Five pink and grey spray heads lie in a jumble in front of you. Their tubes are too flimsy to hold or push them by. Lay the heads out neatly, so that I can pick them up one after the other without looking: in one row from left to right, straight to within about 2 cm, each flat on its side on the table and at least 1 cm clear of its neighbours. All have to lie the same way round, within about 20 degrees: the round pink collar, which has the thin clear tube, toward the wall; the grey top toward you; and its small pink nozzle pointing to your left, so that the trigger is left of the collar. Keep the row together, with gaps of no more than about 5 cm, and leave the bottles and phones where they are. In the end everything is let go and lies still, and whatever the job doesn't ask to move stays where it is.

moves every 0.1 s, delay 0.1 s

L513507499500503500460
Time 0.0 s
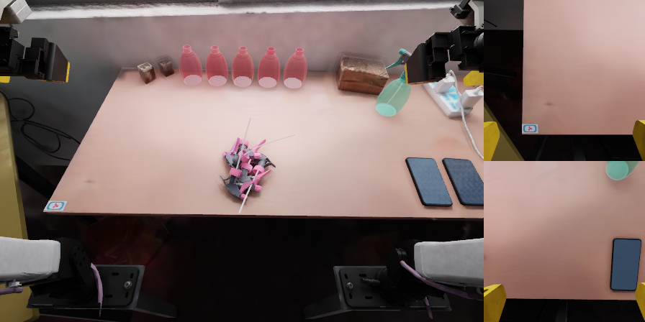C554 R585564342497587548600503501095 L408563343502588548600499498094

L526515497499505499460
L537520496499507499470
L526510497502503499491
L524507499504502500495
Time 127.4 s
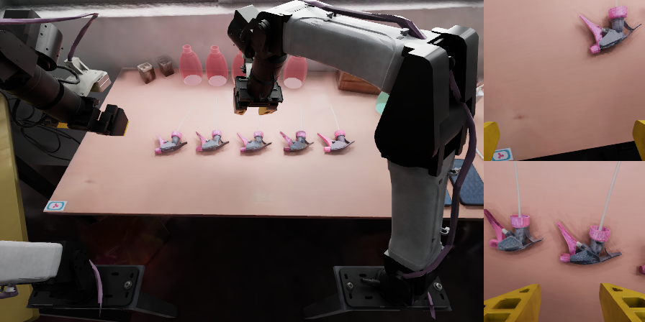C554 R506604367483595528598513516061 L420597345509593535598498480094

R523498499506499493533
R520499499505500494513
R517498500504500495507
R514498500504500496500
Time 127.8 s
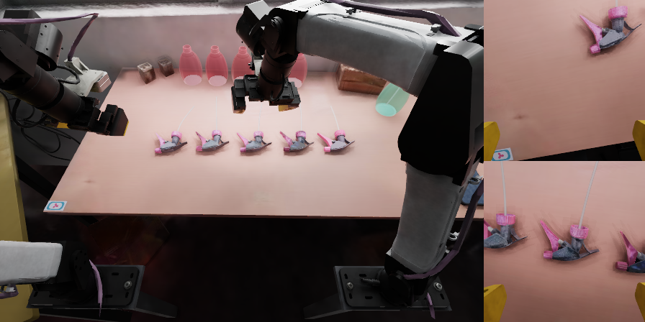C554 R512602365488594532598507517094 L420597345509593535598498480094

R512499500504500496500
R512501499503500496500
R512501500503500496500
R511501500503500496500
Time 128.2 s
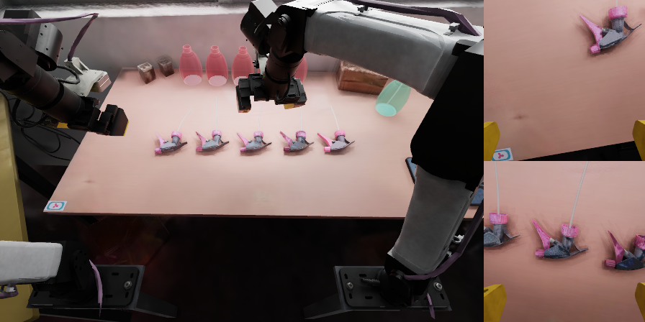C554 R514600365490593534598504518094 L420597345509593535598498480094

R509502501502500497500
R507503501
R505505502
R504505501
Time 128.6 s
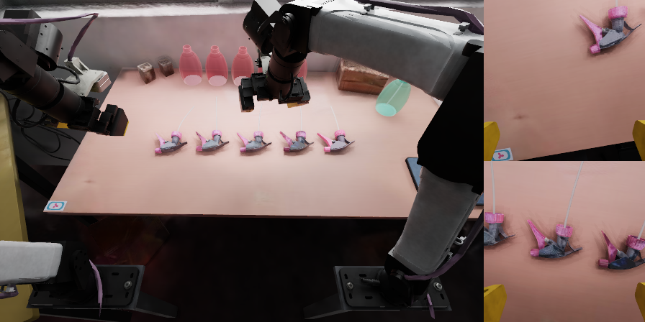C554 R516599365491593536598502519094 L420597345509593535598498480094

R504505501
R504505501
R503504501
R502502501
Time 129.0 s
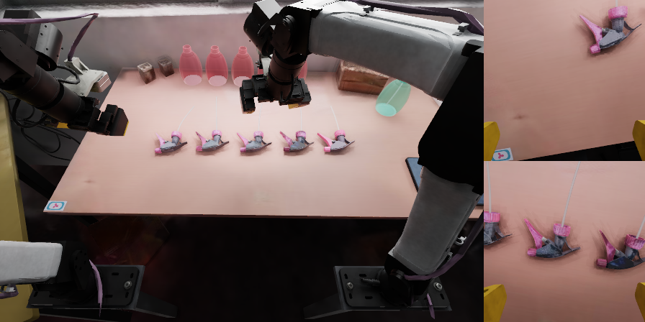C554 R517600364492593535598501518094 L420597345509593535598498480094

hold
hold
hold
hold
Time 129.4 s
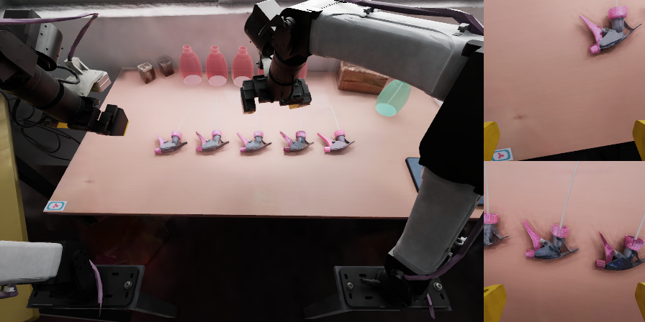C554 R517601365492593536598501518094 L420597345509593535598498480094

hold
hold
hold
hold
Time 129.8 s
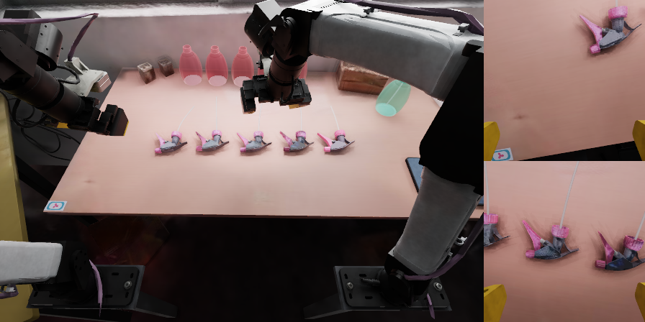C554 R517601365492593536598501518094 L420597345509593535598498480094

hold
hold
hold
hold
